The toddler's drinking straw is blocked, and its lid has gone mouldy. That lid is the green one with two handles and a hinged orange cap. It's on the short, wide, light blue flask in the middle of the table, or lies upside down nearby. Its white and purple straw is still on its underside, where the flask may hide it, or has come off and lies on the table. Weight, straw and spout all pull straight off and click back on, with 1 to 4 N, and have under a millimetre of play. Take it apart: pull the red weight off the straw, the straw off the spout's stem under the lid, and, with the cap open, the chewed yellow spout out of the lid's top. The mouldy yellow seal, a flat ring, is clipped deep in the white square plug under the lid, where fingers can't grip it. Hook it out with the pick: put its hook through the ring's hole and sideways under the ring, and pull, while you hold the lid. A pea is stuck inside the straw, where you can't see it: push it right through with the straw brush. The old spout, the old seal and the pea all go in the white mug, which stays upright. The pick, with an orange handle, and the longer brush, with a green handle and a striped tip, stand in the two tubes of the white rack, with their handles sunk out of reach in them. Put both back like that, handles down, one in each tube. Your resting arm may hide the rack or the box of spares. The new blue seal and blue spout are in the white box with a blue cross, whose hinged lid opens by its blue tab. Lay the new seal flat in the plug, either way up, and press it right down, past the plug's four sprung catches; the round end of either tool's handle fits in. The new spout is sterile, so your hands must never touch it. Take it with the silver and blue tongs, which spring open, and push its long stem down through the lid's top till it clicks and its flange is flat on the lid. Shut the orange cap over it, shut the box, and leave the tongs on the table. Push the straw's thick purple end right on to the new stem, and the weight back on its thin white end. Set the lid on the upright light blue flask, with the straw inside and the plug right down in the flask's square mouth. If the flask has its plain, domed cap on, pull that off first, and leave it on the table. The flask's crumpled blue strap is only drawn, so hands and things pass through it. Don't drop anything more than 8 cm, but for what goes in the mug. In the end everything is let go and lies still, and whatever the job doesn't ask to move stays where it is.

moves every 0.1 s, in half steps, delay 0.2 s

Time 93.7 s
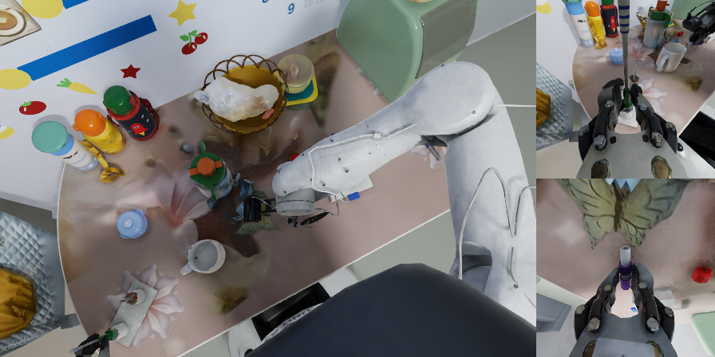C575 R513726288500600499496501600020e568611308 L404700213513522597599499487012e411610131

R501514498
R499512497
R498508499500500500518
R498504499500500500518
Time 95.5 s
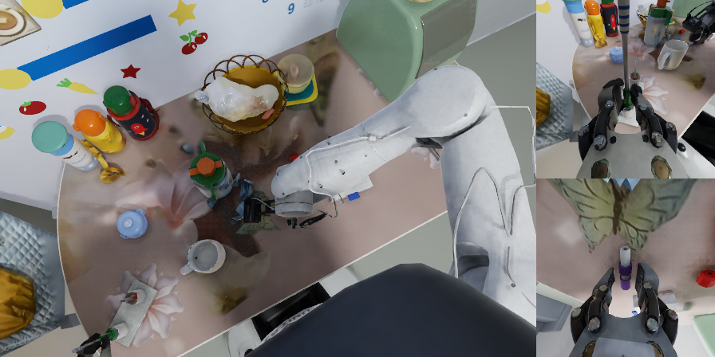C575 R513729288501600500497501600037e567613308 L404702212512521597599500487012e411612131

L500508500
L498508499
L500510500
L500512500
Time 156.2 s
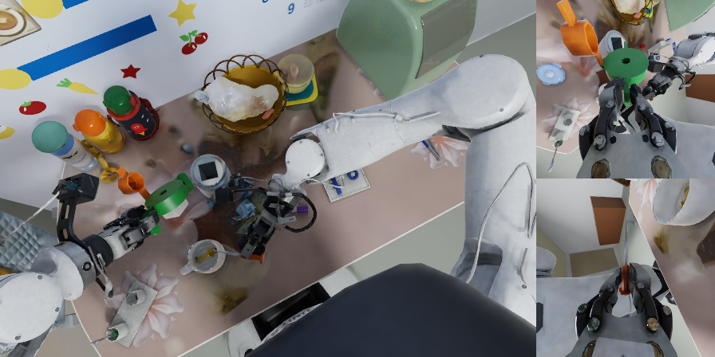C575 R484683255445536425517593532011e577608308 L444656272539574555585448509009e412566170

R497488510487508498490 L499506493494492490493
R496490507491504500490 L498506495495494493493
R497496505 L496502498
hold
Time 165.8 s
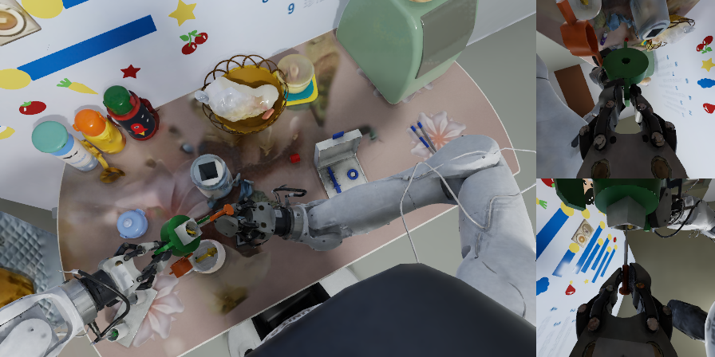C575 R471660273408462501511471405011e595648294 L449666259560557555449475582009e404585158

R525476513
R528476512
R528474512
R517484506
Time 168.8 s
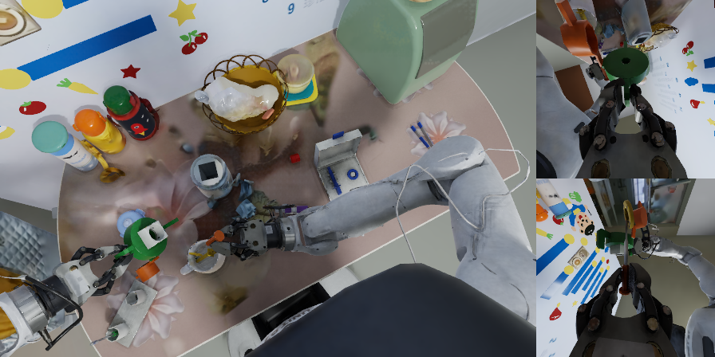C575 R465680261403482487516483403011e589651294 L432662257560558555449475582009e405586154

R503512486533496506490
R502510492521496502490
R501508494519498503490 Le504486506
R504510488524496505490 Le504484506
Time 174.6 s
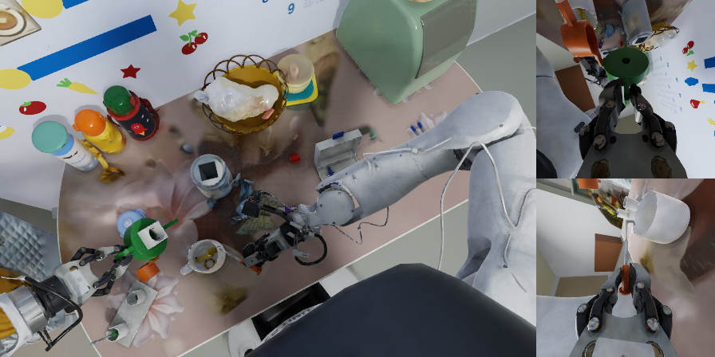C575 R485699252419532451509590543011e592626304 L432662257560557555449475582009e405585155

R563520530536488496490
R562520532535488493490
R563518530534488495490
R563520530534486495490
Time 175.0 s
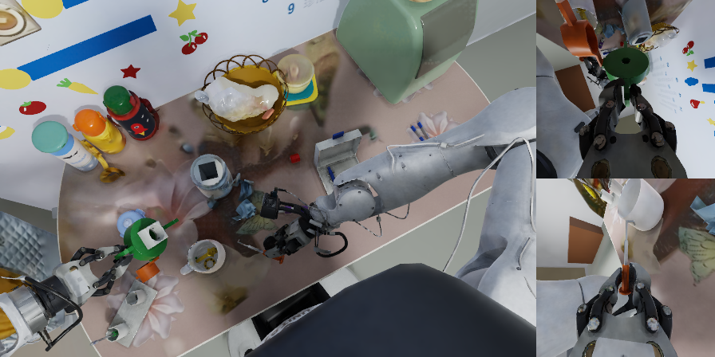C575 R497703257425547454506575566011e602620302 L432662257560557555449475582009e405585155

R564520528533486492490
R562520532533486492490
R562520532532484494490
R563520530533484492490
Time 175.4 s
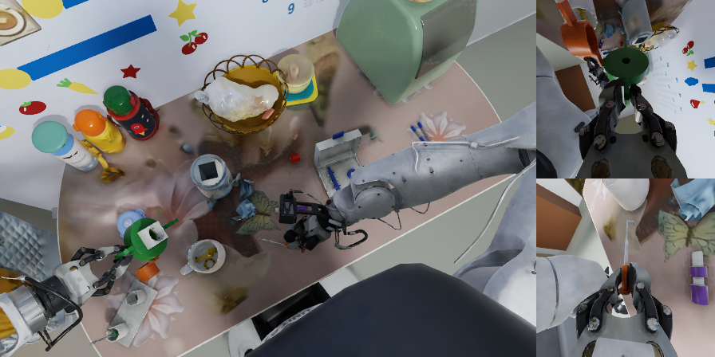C575 R511708262432561459501556583011e612616297 L432662257560557555449475582009e405585155

R562520529531482491490
R560518528530482493490
R562520529530482493490
R562520527529480492490
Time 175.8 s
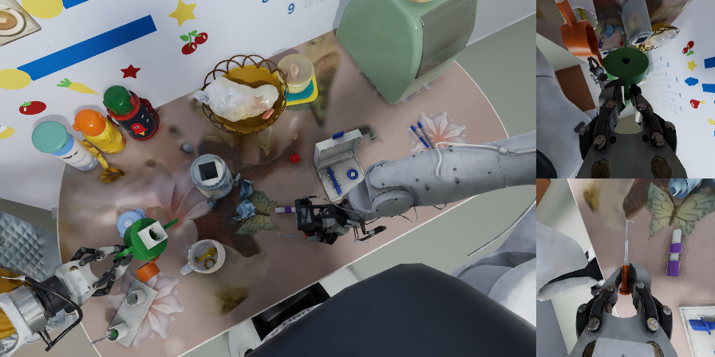C575 R524712268441574467491535593011e621615290 L432662257560557555449475582009e405585155

R560518528529480492490
R560520528528480494490
R554520523525482495490
R535512515516490495490
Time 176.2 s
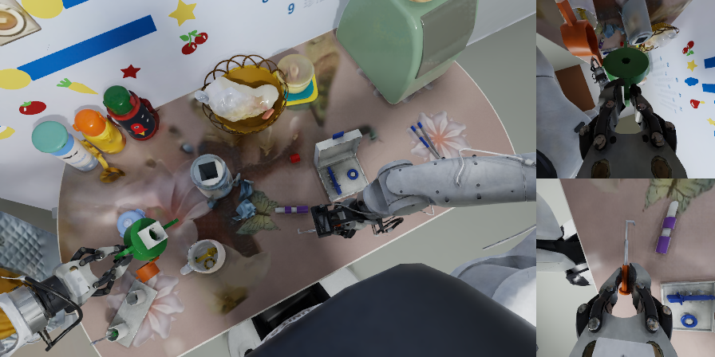C575 R537717274450583475477515596011e630616281 L432662257560557555449475582009e405585155

R524516510511492496490
R521520511510492498490
R525524508508494497490
R519516503504496497490
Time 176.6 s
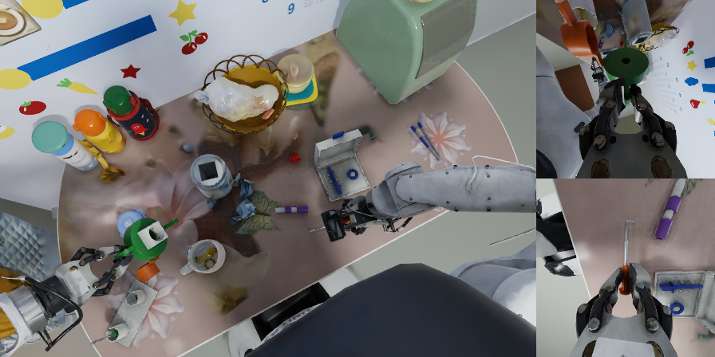C575 R543720277455587481468503595011e634618275 L432662257560557555449475582009e405585155

R511516501
R506518501
R506520501503498499490
R507518499
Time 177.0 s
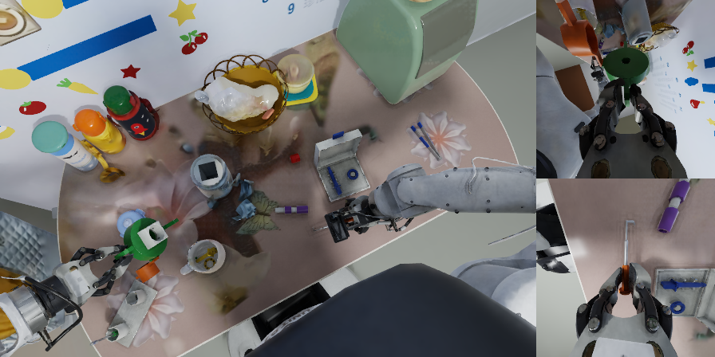C575 R546723278456588483466501594011e634618276 L432662257560557555449475582009e405585155

R507512499
R507514499
R504516500
R505512498
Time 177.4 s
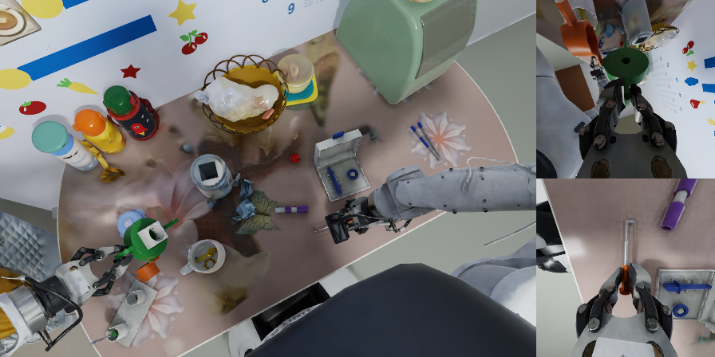C575 R546726278456588483465500594011e632617278 L432662257560557555449475582009e405585155

R503506499499500497518
R503504499499500497518
R504504500501500498515
R504502500
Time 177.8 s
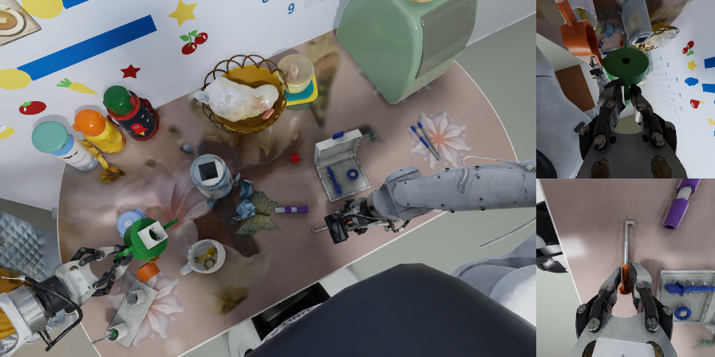C575 R546727278456588483465501594019e631617280 L432662257560557555449475582009e405585155

R504502500
hold
hold
hold
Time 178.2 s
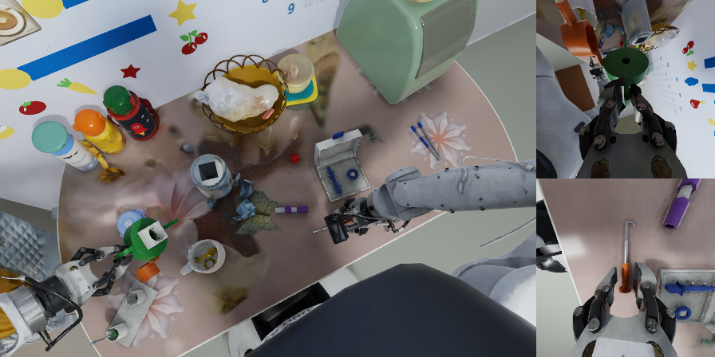C575 R547727278456588483465500594028e631617279 L432662257560557555449475582009e405585155

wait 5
R501476507501500498500
R504454513502500496500
R502444539506502492515
R510450556510502485515
R509462570512500481510
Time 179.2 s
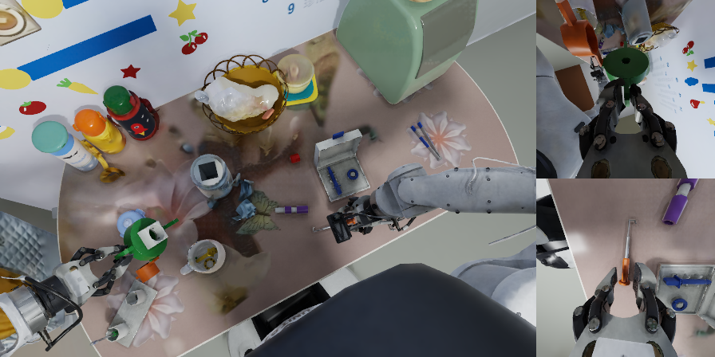C575 R549723279461590483464502593030e634618275 L432662257560557555449475582009e405585155

R510474573511498479500
R509482567509498482500
R510490568511498483500
R513494567510500480500
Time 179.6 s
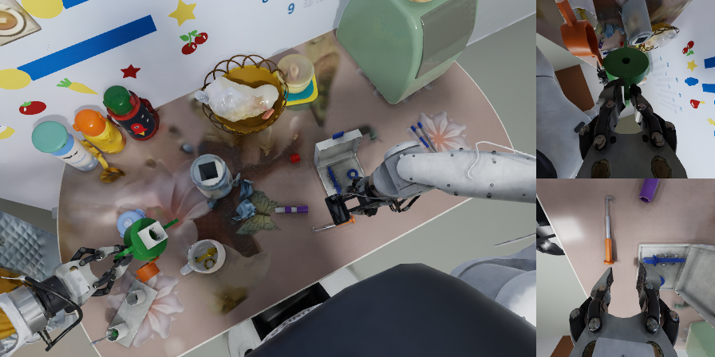C575 R552717291474596489465502594042e633617276 L432662257560557555449475582009e405585155

R510494564509500482500
R503496542505498489500
R503498533505498491500
R504498531505500491500
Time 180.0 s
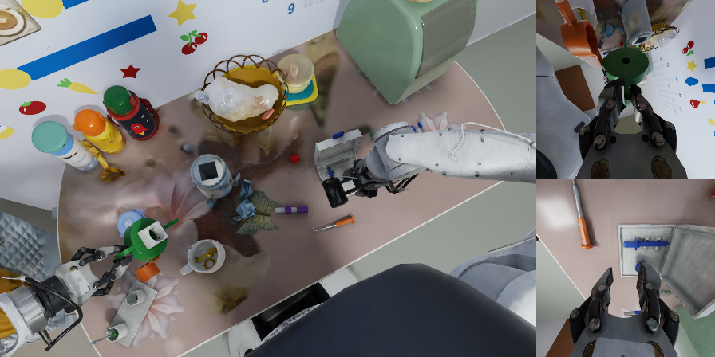C575 R555716303487599494465501594043e628614284 L432662257560557555449475582009e405585155

R504498531505500491500
R503498526504500493500
R500498522504500493500
R500498518503500495500
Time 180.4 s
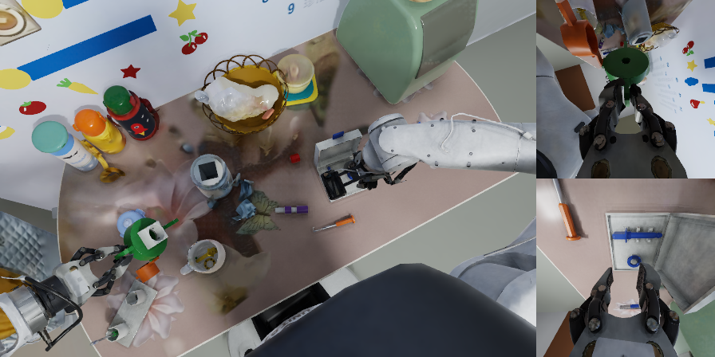C575 R557716308493600496464501593043e624613287 L432662257560557555449475582009e405585155

R500498518503498495500
R503498517
R501498516502500496500
R499500511
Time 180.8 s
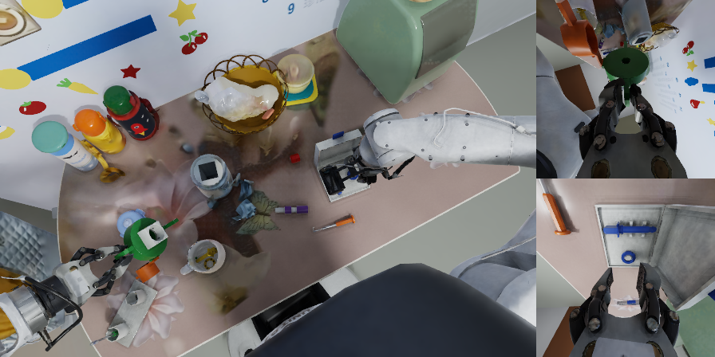C575 R558716312498600498464501593043e622612290 L432662257560557555449475582009e405585155

R497498505
hold
hold
hold
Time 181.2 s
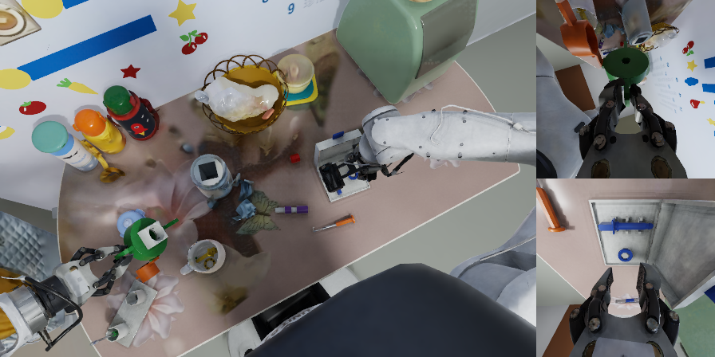C575 R558716313499600499464501593043e620611291 L432662257560557555449475582009e405585155

R498516499
R498530499
R502536496
R504524496
R504518497
R501518498
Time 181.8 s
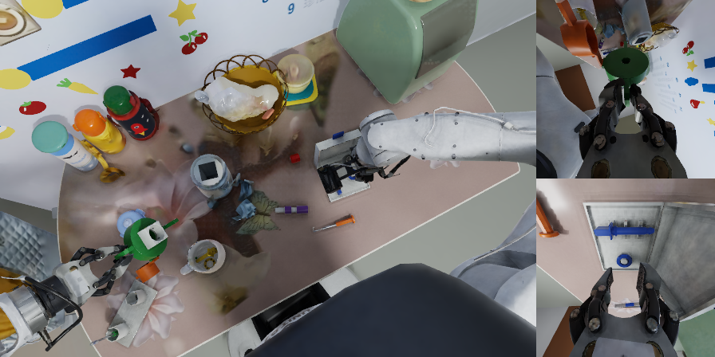C575 R557721313498600499464501593043e618612293 L432662257560557555449475582009e405585155

R501518498
R501518498
R503514499
R503514499
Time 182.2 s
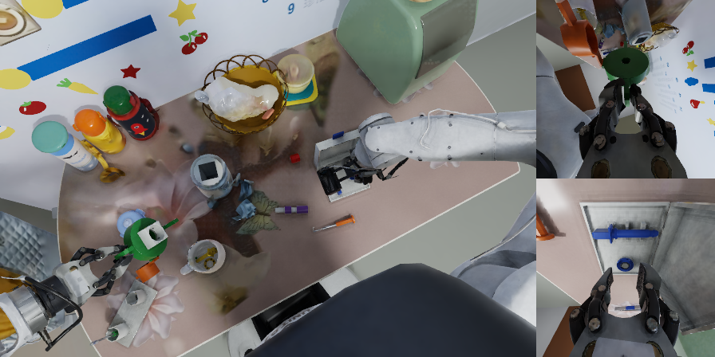C575 R557724313499600499464501593043e617612294 L432662257560557555449475582009e405585155

R501516498
R501512498
R501506498501500498495
R500502500500500500495
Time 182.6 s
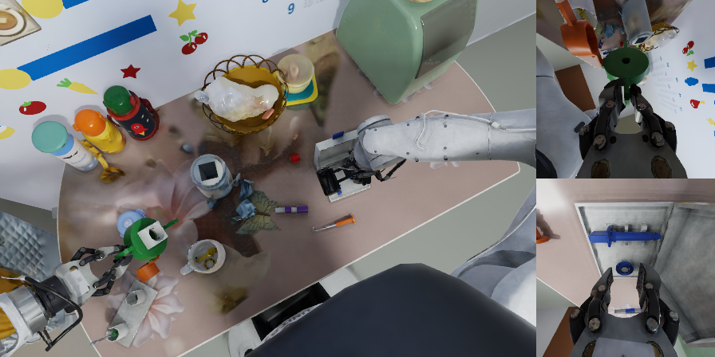C575 R558726313499600499464501593043e615613295 L432662257560557555449475582009e405585155

R501500498500500500494
R501500498500500500494
R501500498500500500494
R501502498500500500494
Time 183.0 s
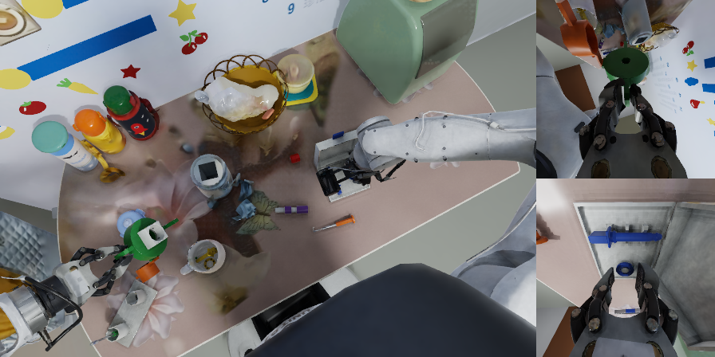C575 R558727313499600499464501593037e615613295 L432662257560557555449475582009e405585155

R500502500500500500494
R500500500500500500494
R501500498500500500494
R501500498500500500495
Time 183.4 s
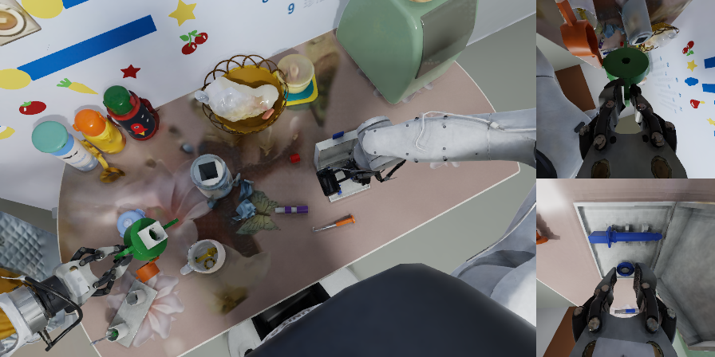C575 R558727313499600499465500594029e615613295 L432662257560557555449475582009e405585155

R501502498500500500495
R500502500500500500507
hold
hold
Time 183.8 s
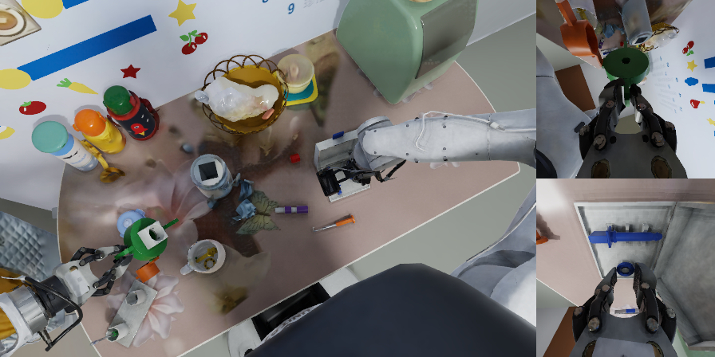C575 R558727313499600499465500594029e615613295 L432662257560557555449475582009e405585155

hold
R501472498
R501444498
R488428501 L518500505502496496493
R479428503503498504500 L536502509502492492493
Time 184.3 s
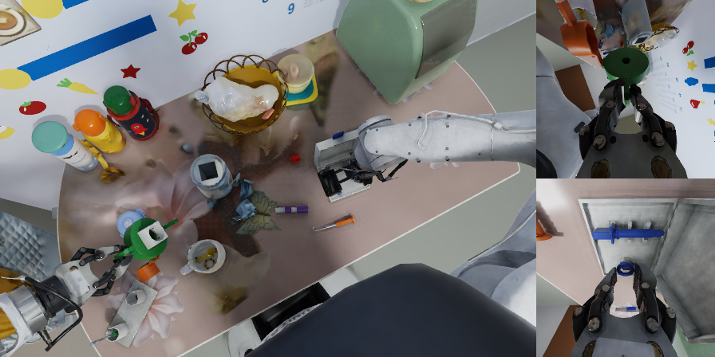C575 R559724313500600498464502593029e617612294 L432662257560557555449475582009e405585154

R473436500502496505500 L559504507503492486493
R471444499502496505500 L570508508502490483493
R474454498504496506500 L568508508502490483493
R472456497504496506500 L568508508504492484493
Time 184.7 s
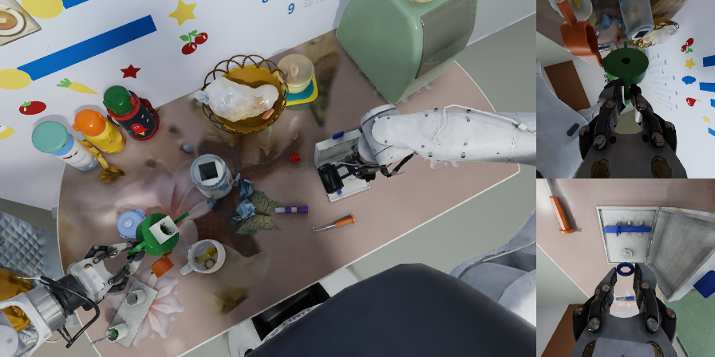C575 R556711312499600498463501593029e621611290 L440662259560552560442477578009e405586154

R471456496503496504500 L572510508505490485493
R467452499503494504500 L578514506504490484493
R478468500 L554510500501494489493
R478466500503496504500 L554512500503496490493e493520514
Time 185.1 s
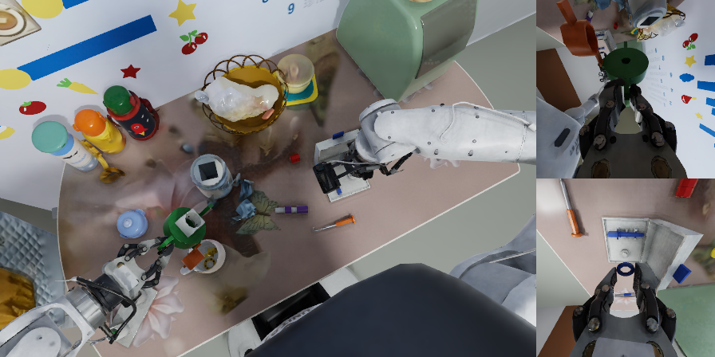C575 R551703311496600499461499592029e622610289 L453663262560543567433480572009e404588156

R472460497 L562514507506492488493e489528526
R464450500503494504500 L577520503505492482493
R477466502503494504500 L555514498502496487493
R477466502 L555516498504496488493
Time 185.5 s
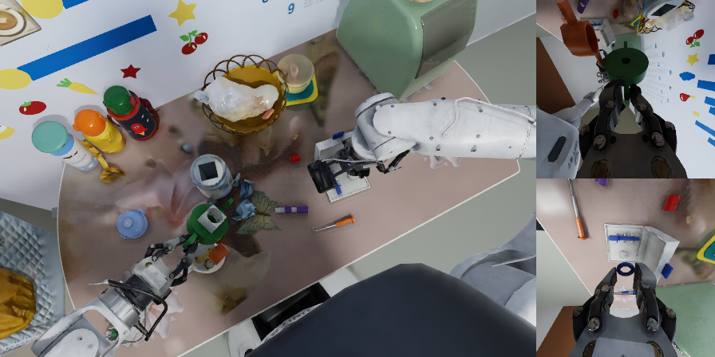C575 R546696310495600500459498591029e621608291 L464665264559536572428483567009e402592161

R471460499499496502500 L561518508509492487493
R463450502501494503500 L579526504508494484493
R478468504 L553518498503496490493
R476468503504496502500e482468509 L551518501504498488493e500550536
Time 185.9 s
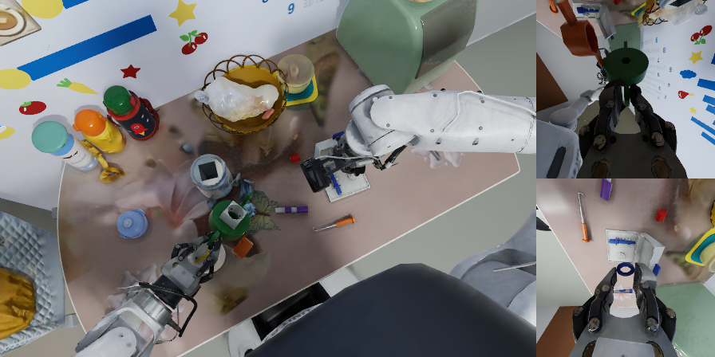C575 R541688309493600499456498590029e618605292 L475668266557526577423486562009e401597170

R470462498502494501500e474460511 L558520514511494488493e505570552
R464454500502494501500 L571530514513494484493
R479472503 L548522507505496489493
R475474501502496501500 L545522514505496489493
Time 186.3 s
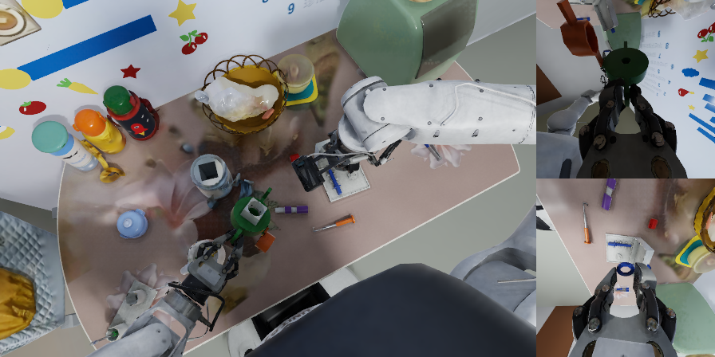C575 R535681309492600499453497588029e614599294 L486672268556517581419488558009e401608181

R470472494501494498500 L550520530513494487493
R463466493501492498500 L565528531515496483493
R477478497 L540520518507498490493
R477486493502496501500e476466503 L537518525509498491493e529564514
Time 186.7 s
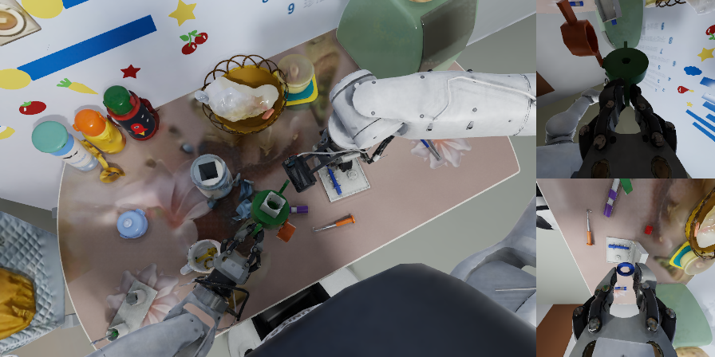C575 R530676307493600498450498587029e609594296 L496675272554505584416491554009e405621191

R472488484500494500500e467462503 L542518541515496488493e541582521
R472486484499494497500 L547524544514494485493
R480490490 L532518530510496489493
R482494491500496500500 L525514526509498491493
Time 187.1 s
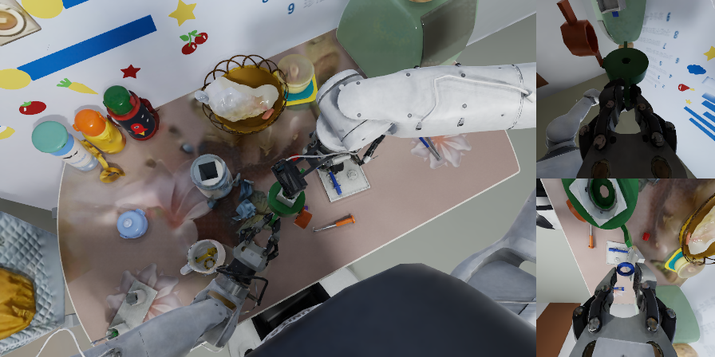C575 R525673305493600498447499585029e604589298 L504679278552493585415493552009e412635197

R484498487 L521512529510498494493
R485500486500496500500 L520510526508498493493
R488500487e479484501 L516508522505498494493
R490500488498498499500e482484500 L513508518504498496493
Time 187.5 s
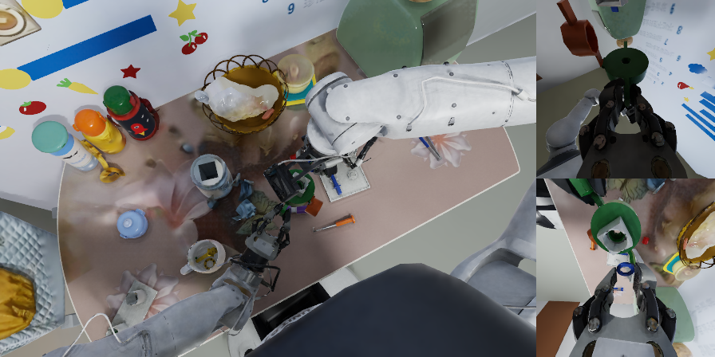C575 R521672303494600497445499584029e600586299 L510681284550484585414495550009e420645201

R494498495 L511506514504500496493
R493498496 L510504512
R493500496500498500500 L508504511504498497493
R494500495 L508502511e516520495
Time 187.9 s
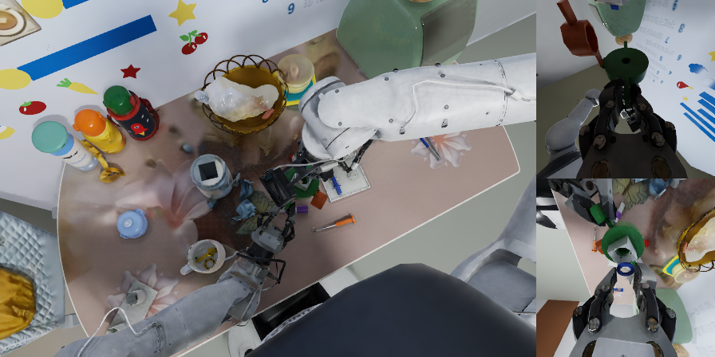C575 R520673301495600496444500583029e597584299 L512683287549480585413496549009e424649203

R494500495 L508504511504500497493
R494498495 L504502509
R496498496 L504502504
hold
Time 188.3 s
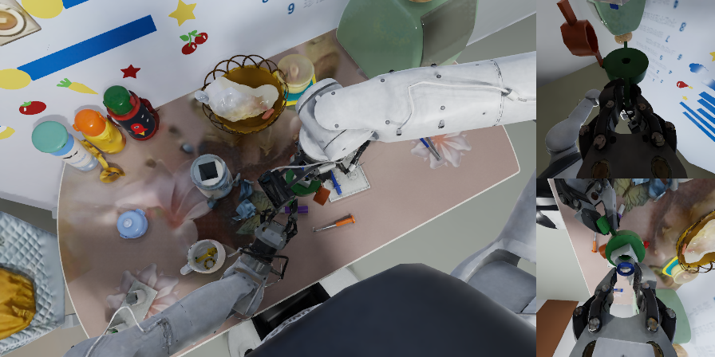C575 R519673300495600496444500583029e596584299 L513683289548477584413496549009e427651202

hold
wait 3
R500506500
R502512501
R502514501
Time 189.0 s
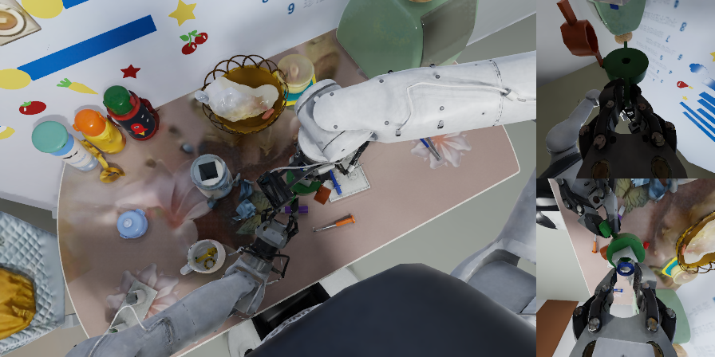C575 R518673300495600496444500583029e595584299 L514683290548477584413496549009e428652203

R504516502497500501500
R504510502
R503504504
hold
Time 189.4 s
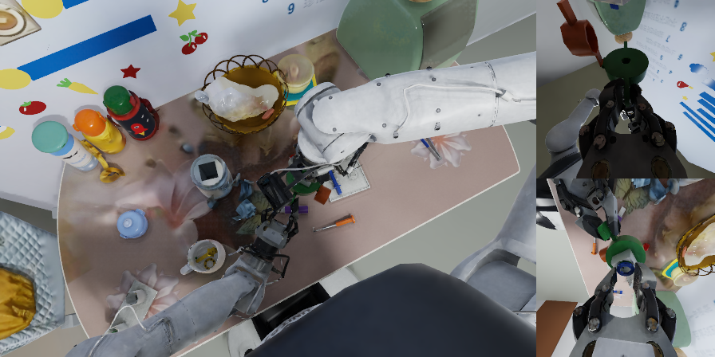C575 R518675300494600496443500582029e595585300 L514683290548477584413496549009e428652203

hold
hold
hold
R502500501
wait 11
R500502500
hold
R500504500
R500506500
R501506498
R501506498
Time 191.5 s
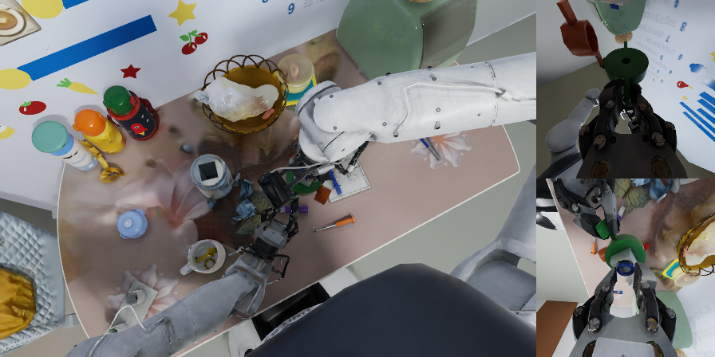C575 R518675300494600495443500582029e595585300 L514683290548477584413496549009e428652203

R499504497500500500514
R498504499500500500513
R498502499500500500509
hold
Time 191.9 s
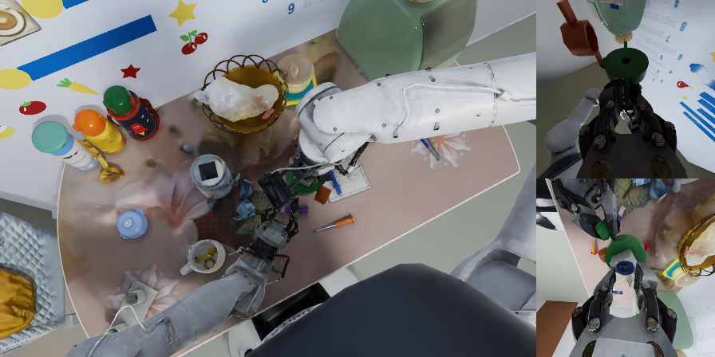C575 R518676300494600495444500583036e595585300 L514683290548477584413496549009e428652203

hold
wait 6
R507480499 L494498499
R515458497499502497500 L487498500497498501493
R531470491500506496495 L464494500495496502493
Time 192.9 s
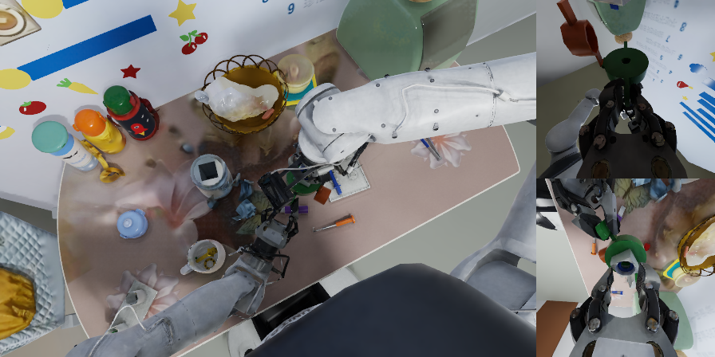C575 R519676300494600495444501583041e596585300 L514683290548477584413496549009e427652202

R541492485500506496495 L447490498494494504493
R548526477499508493494 L444486501493494505493
R542546474502510492495 L451484504493496505493
R539550472500508491500e503502499 L459484506
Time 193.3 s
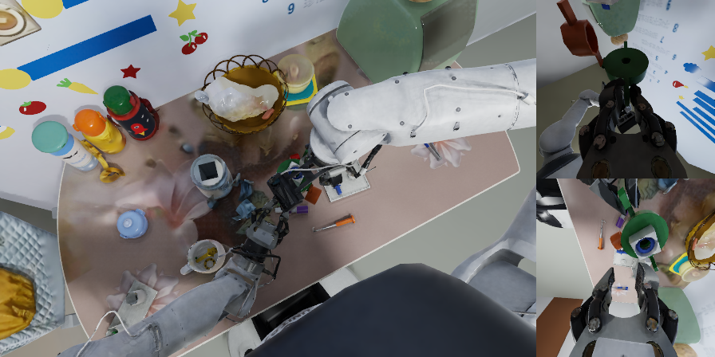C575 R525673297497600495447503585036e600585298 L507682290547480586412497547009e423648200

R532554472499506493500e489500504 L467486508e480486481
R528560476503506490500 L470486510e484490483
R525562472501506489500 L472484511
R524564470503506490500 L478486509
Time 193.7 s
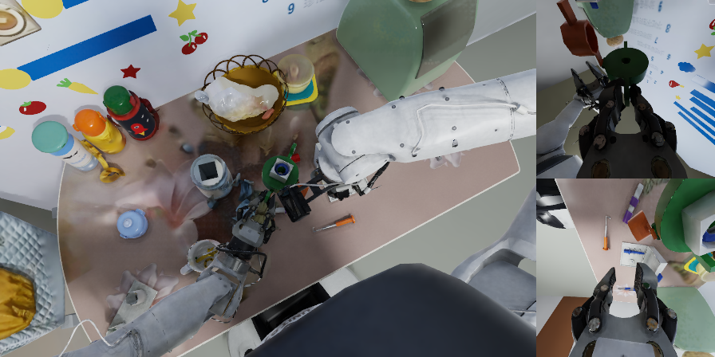C575 R531683293502600496453504588033e600586298 L499679291546483587411496546009e417644197

R523566469504506488500 L478486509501500503493
R522566466504506488500 L478486509
R522566466505506487500 L478486507502502501493
R524566465505508487500 L480486503504504500493
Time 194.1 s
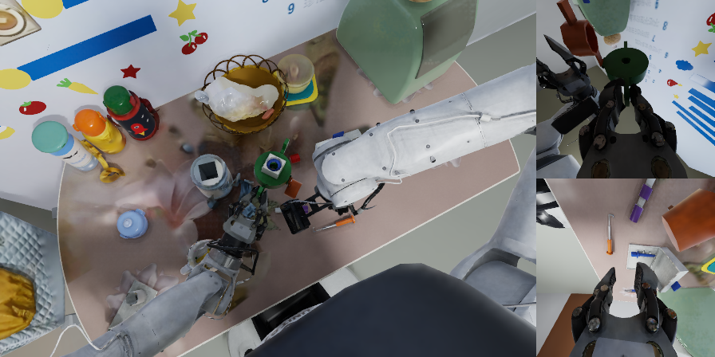C575 R535696288508600500458504591033e592589302 L495676293546483587411495546009e415641196

R521560468506506488500 L480488503
R515538479503504490500 L484494505
R512530481502502492500 L487496503503500499493
R510530485505504494500 L488496501
